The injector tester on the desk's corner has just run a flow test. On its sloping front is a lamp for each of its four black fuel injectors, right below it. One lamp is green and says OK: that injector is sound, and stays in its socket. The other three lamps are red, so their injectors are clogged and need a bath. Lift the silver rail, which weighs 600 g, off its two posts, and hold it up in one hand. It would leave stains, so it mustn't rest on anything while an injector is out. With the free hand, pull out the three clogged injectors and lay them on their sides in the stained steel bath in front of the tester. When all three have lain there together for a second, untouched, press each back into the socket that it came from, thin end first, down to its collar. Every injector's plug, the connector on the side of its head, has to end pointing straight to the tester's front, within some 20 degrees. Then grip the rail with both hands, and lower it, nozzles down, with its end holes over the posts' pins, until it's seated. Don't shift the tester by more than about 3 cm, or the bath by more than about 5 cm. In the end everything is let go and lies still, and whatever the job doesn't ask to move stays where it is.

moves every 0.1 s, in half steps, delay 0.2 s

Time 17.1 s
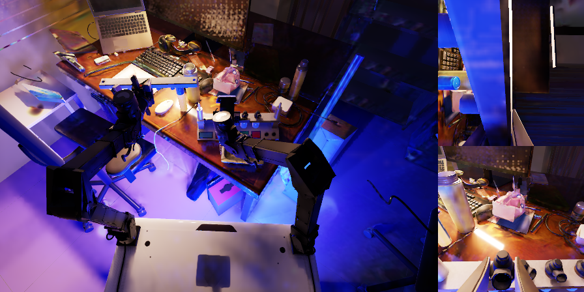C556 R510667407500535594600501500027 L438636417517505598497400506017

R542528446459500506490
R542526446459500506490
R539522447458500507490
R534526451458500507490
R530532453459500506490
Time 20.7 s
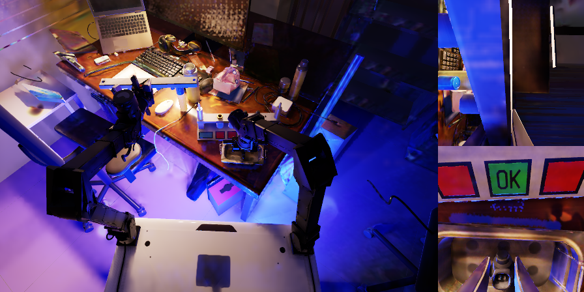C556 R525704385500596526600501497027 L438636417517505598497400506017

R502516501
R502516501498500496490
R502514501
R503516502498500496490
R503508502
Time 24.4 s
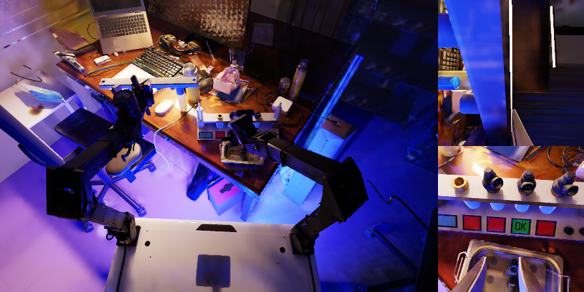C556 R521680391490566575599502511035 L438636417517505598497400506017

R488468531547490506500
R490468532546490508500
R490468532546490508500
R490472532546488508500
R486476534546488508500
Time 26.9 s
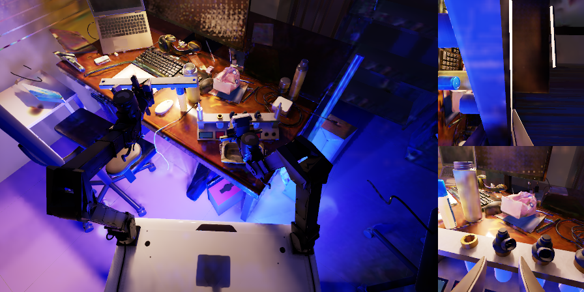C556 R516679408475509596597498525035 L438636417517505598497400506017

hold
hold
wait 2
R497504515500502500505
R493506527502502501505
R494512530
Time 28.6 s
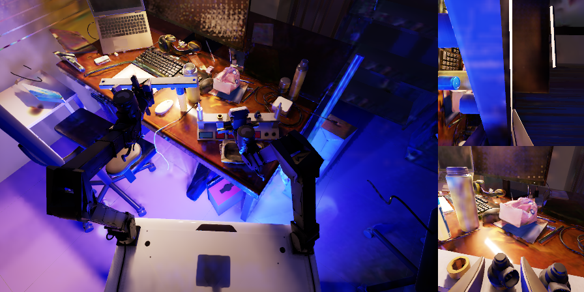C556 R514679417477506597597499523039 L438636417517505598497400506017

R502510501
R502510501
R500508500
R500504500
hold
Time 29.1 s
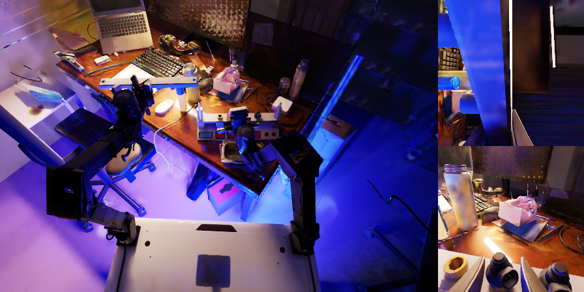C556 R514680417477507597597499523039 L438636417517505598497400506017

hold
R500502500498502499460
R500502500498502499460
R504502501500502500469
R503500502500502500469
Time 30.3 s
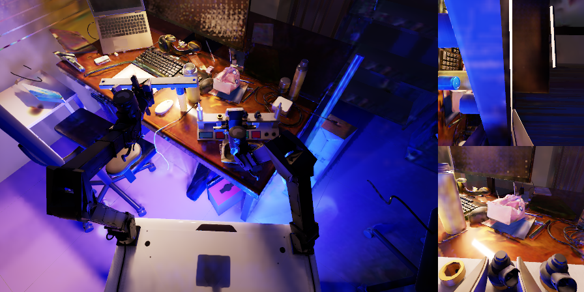C556 R514680417499507600600498501031 L438636417517505598497400506017

R507502500499526502490
R506502499500510500490
hold
hold
hold
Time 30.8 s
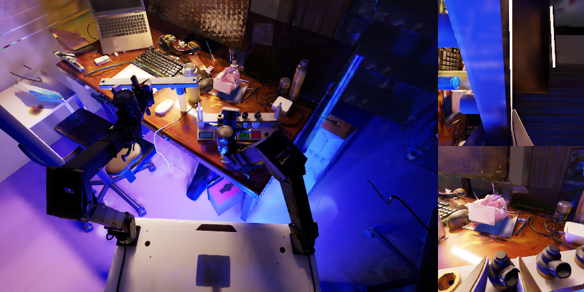C556 R515680416516507598599499484031 L438636417517505598497400506017

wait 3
R503502500500502500514
R503502500500502500505
hold
R496498502
hold
hold
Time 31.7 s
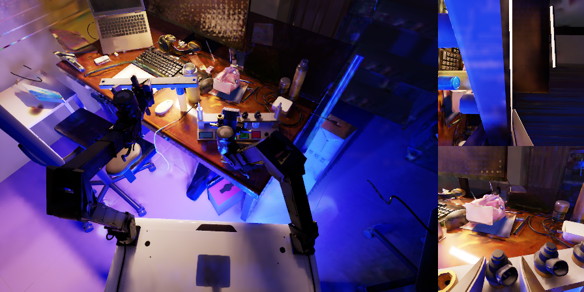C556 R515680416518507598598499482036 L438636417517505598497400506017

hold
R496496502500484500500
R493494503500468500500
R493490503502460501500
R492488501503458500500
R493488500503458500500
R491488499504458501500
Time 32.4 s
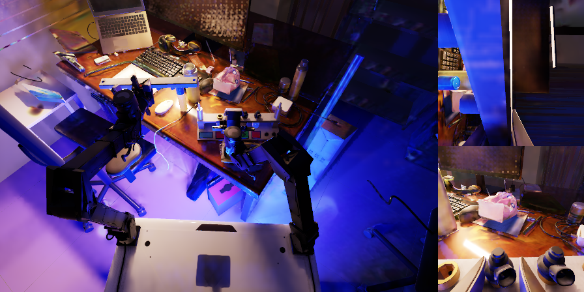C556 R515681417496509599600498504036 L438636417517505598497400506017

R494488498503472502500
R494488498503488502500
R494490498
R495490497
R497490498
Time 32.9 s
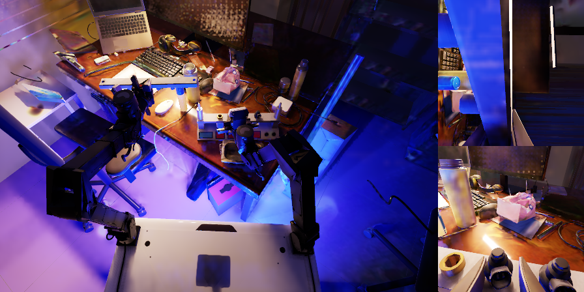C556 R514681418479509597598499521036 L438636417517505598497400506017

R497490498
R496490499
R497494500
hold
hold
hold
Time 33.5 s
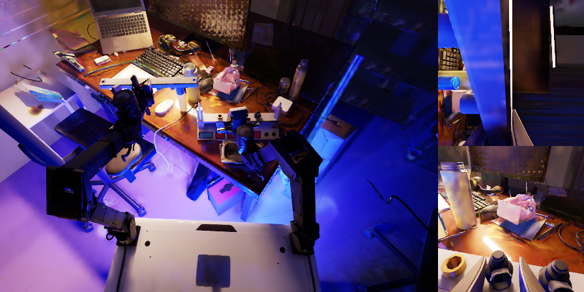C556 R514680417478508597598499522036 L438636417517505598497400506017

hold
R498498499500500500464
R500498500500500500464
R504500501500502500474
R504500501500502500474
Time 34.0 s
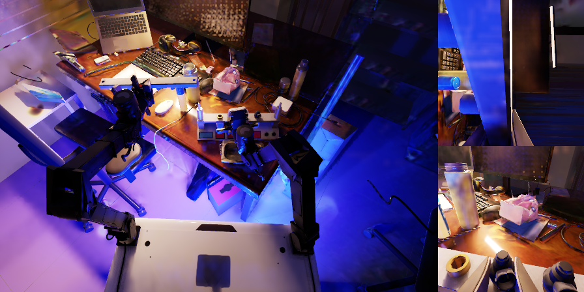C556 R513680417477508597597499523026 L438636417517505598497400506017

R503500500500502500474
R503484502506502502490
R503468502513500506490
R503452502518500510490
R502438504522500513490
R503428502508500503490
R501430498487500491490
R497452483474500489490
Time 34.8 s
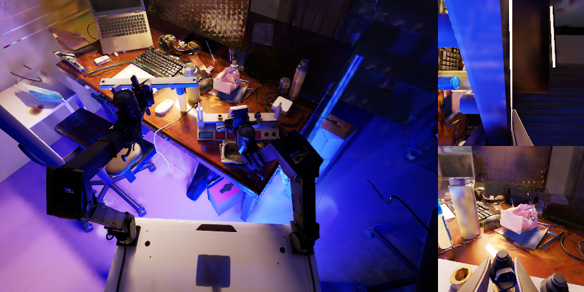C556 R514671418477500597597501523026 L438636417517505598497400506017

R496482471467502492490
R494516457459502496490
R495530448455504498490
R497538444455504498490
R498538443455504498490
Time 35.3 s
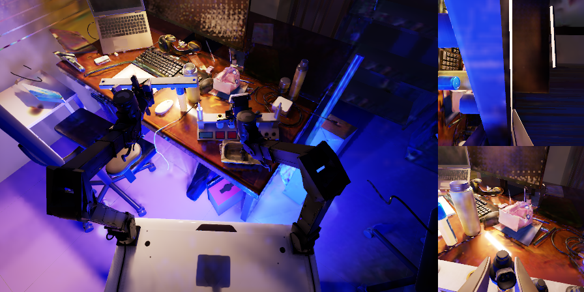C556 R514664411481524595598501520026 L438636417517505598497400506017

R500536444455504498490
R498534443455506498490
R500536441455506498490
R501538442455506498490
R501542447455506498490
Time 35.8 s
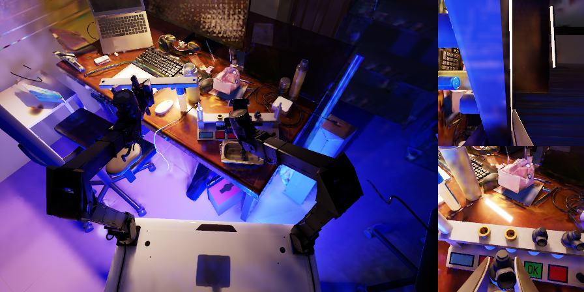C556 R514670398485554583599506514026 L438636417517505598497400506017

R498546447456506501490
R498556454454504500490
R498560457452504498490
R498560464457504499490
R499556473462504498490
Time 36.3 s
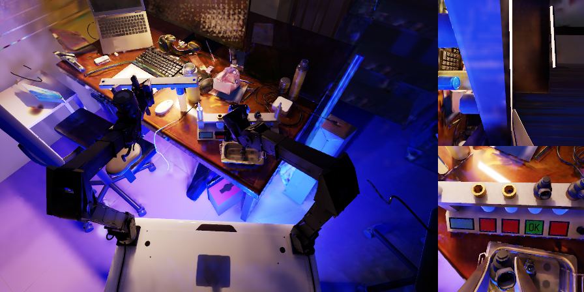C556 R514680389489578561599508507026 L438636417517505598497400506017

R500550478468504500490
R499532484480502501490
R498526486483502500490
R496524488483502500490
R498528486481502499490
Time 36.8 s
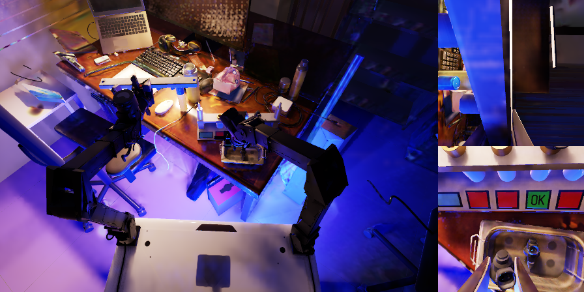C556 R515689385491589545600509502026 L438636417517505598497400506017

R499526487484500499490
R499524487484500499490
R499522487484502499490
R499524487483502500490
R499520487487500501490
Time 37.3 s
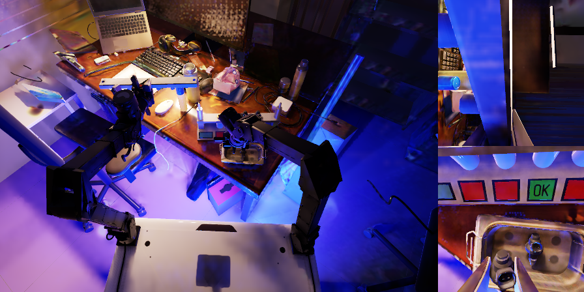C556 R515693384492592538600508500026 L438636417517505598497400506017

R500514490493500500490
R499508492
R499508492
R499508492
R499508492
R500508493
R499506494
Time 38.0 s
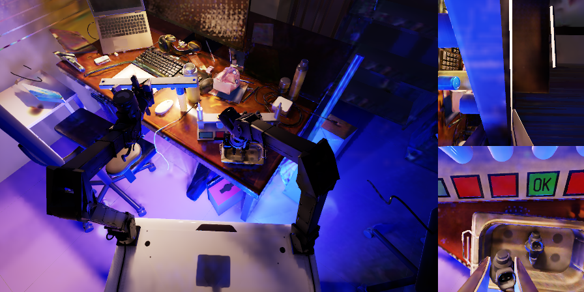C556 R515694383492594535600508499026 L438636417517505598497400506017

R500504497
hold
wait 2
R499518502494498491490
R498536503490498483490
R500540503490498483490
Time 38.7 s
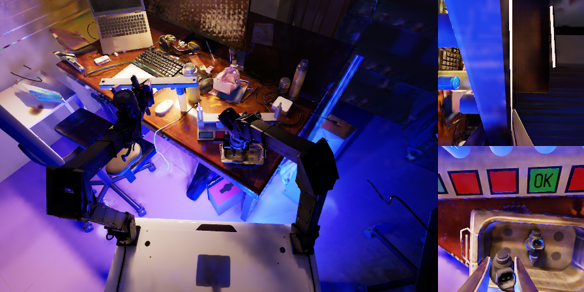C556 R515696383493595532600507499026 L438636417517505598497400506017

R505532503494500488490
R504522505499500492490
R504512505
R503508507501500496490
R503510507
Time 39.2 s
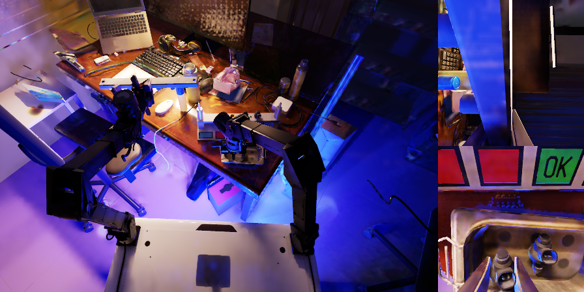C556 R515704382501597525600499500026 L438636417517505598497400506017

R504514505500500497490
R504512505500500497490
R502514504498500496490
R502514504
R504508505
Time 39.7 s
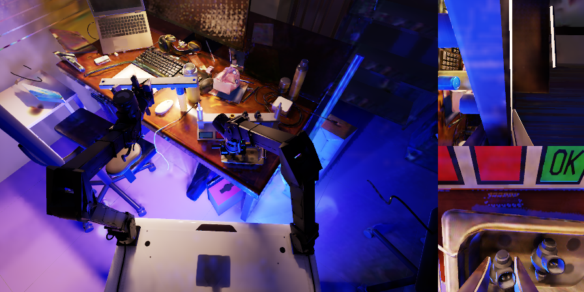C556 R515707382503597523600497500026 L438636417517505598497400506017

R501508506
R501508506
R501508506
R501508506
R501508506
R501506506
R501506506
R501506506
R501506506
R499506504
R499506504
R501506506
R500504503500500500514
R500500497500500500509
R500500497500500500506
R503496500
R501480498503500502500
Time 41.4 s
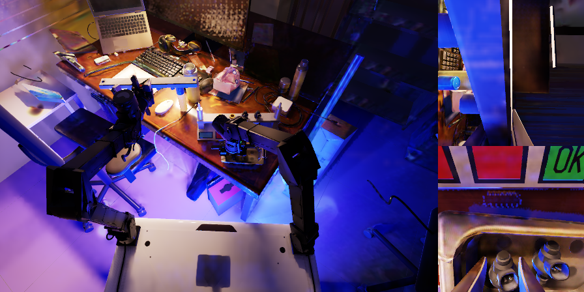C556 R515709382503597522600496500035 L438636417517505598497400506017

R501464496505498506500
R499452494509498508500
R499450492510498507500
R501440491514498507500
R504426491518496510500
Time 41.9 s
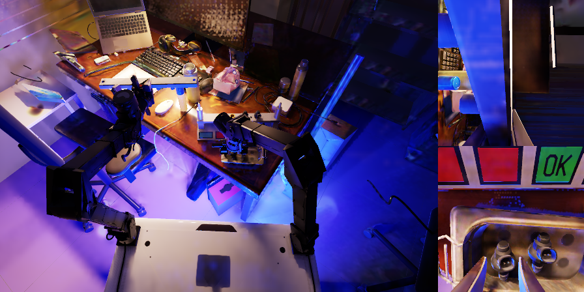C556 R514702382499596527600501500035 L438636417517505598497400506017

R519424504531496504500
R533434516540496499500
R539440525544496496500
R541440529546496498500
R539448532547496499500
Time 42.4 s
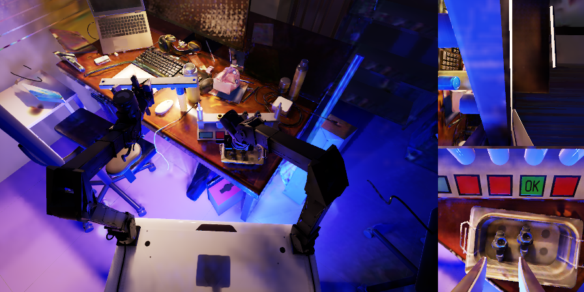C556 R519687382495588547600503504035 L438636417517505598497400506017

R539454535547496499500
R535462537546494500500
R534464538548494502500
R533470540548494504500
R530472541550494505500
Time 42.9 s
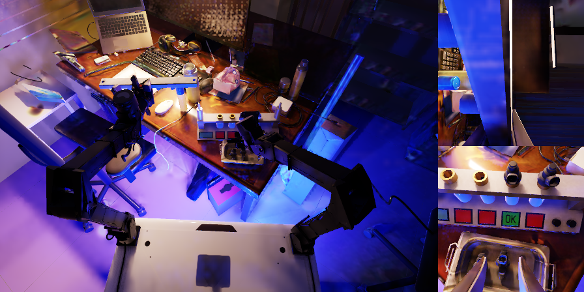C556 R528680388492567573600501510035 L438636417517505598497400506017

R527472541550492505500
R526470540549490507500
R527468538550490508500
R525468537550492508500
R523472540550492505500
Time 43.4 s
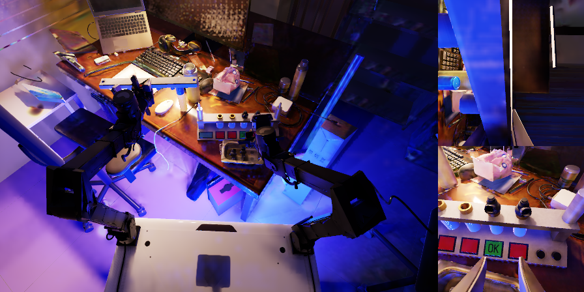C556 R537678395487539591599501514035 L438636417517505598497400506017

R521474539547492506500
R514474529535492505500
R502478521522494503500
R496488519514496500500
R496498519510498500500
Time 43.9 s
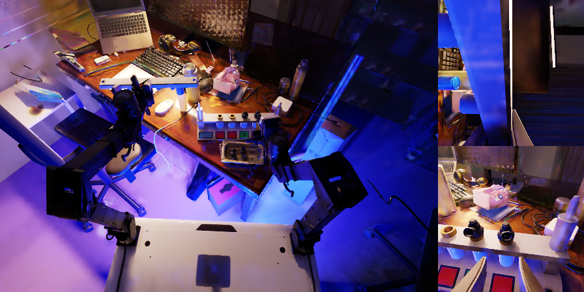C556 R543677402482514597598500518035 L438636417517505598497400506017

R496496517509498501500
R497492515509500501500
R498492513506500502500
R500494514506500502500
R500496514507500500500
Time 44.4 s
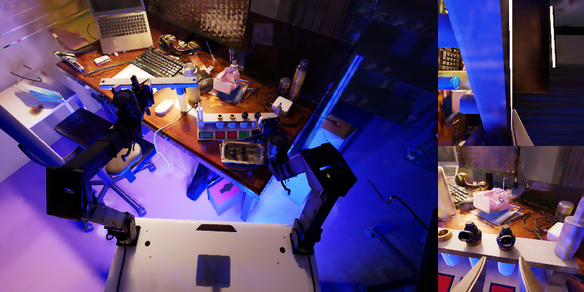C556 R542679406481511598598499519035 L438636417517505598497400506017

R499492509507498500500
R498486503506498502500
R499484502
R499486502
R499486502
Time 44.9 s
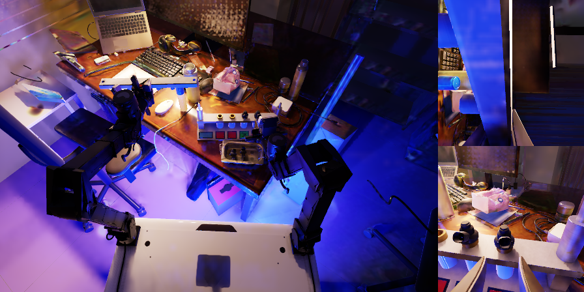C556 R542680407482511598598499519035 L438636417517505598497400506017

R499486502
R499488502
R500492500
R500496500
hold
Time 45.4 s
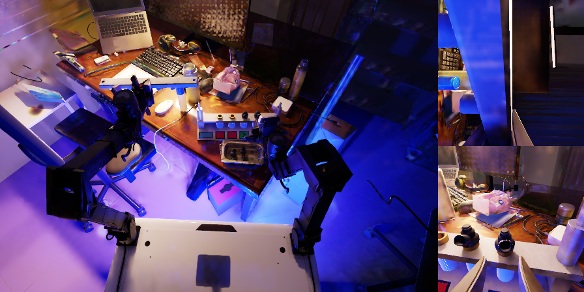C556 R542679407481509598598499519035 L438636417517505598497400506017

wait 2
R497502515
R495506528501502498500
R496512531
R500510517
R500506514
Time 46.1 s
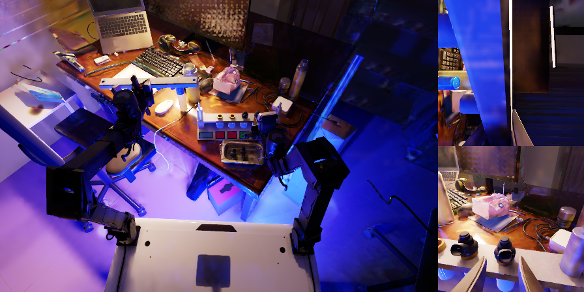C556 R541679412481508598598499519035 L438636417517505598497400506017

R499506516
R499508516
R500510517
R499510516
R499510516
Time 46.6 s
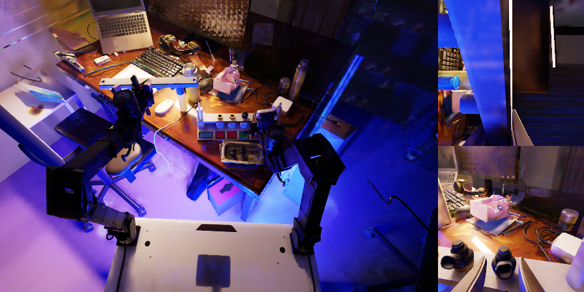C556 R540679415482507598598499518035 L438636417517505598497400506017

R499510512
R499512504
R499510502
R500510500
R500510500
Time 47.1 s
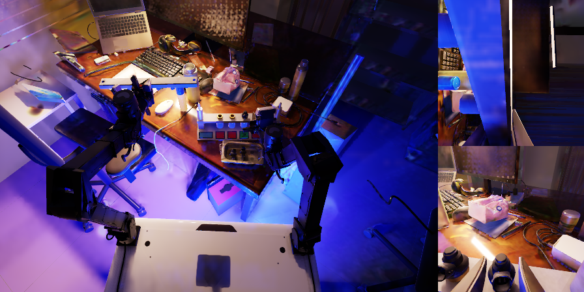C556 R540679417482507598598499518035 L438636417517505598497400506017

R500508500
R500506500
R500504500
hold
hold
R500502500500502500464
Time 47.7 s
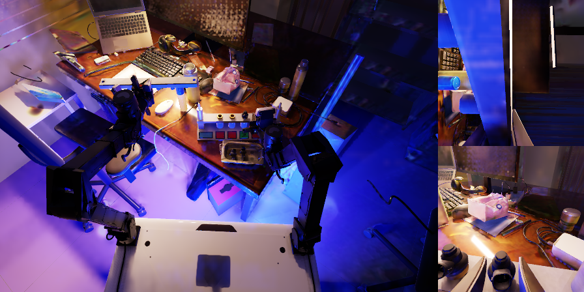C556 R540680417482508598598499518035 L438636417517505598497400506017

R500500500500502500464
R502500501500502500473
R504500501500502500473
R502500501500502500473
R502484501508502503490
R503468502514502505490
R502452504520502506490
